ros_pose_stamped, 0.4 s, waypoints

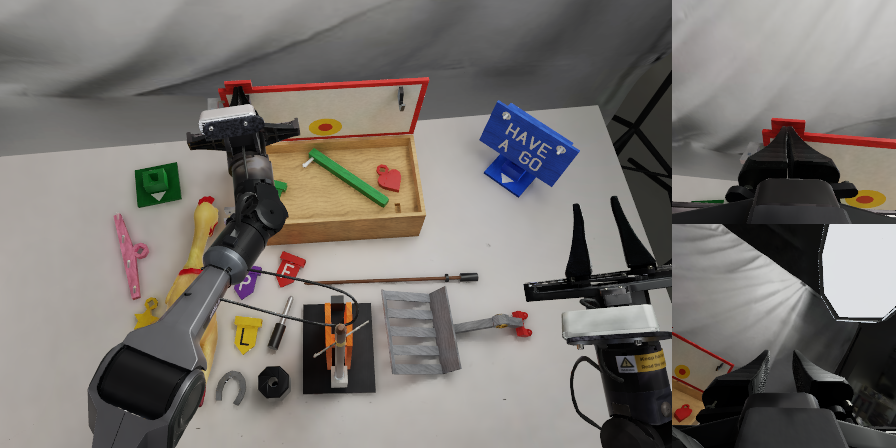R 304 -251 433, 94 8 33, -10 -86 49, 27. L 624 133 262, 100 9 -1, 9 -100 0, 0. Camera 94 30 899, 43 -4 -90, -9 -100 0
right_pose: {position: {x: 0.3040, y: -0.2511, z: 0.4333}, orientation: {x: 0.551, y: 0.181, z: 0.792, w: 0.187}}
right_gripper: {position: 0.0270}
left_pose: {position: {x: 0.6238, y: 0.1330, z: 0.2616}, orientation: {x: -0.709, y: -0.030, z: -0.704, w: 0.032}}
left_gripper: {position: 0.0000}

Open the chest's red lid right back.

right_pose: {position: {x: 0.3040, y: -0.2512, z: 0.4332}, orientation: {x: 0.551, y: 0.181, z: 0.793, w: 0.187}}
right_gripper: {position: 0.0285}
left_pose: {position: {x: 0.6551, y: 0.1315, z: 0.2738}, orientation: {x: -0.691, y: -0.031, z: -0.721, w: 0.031}}
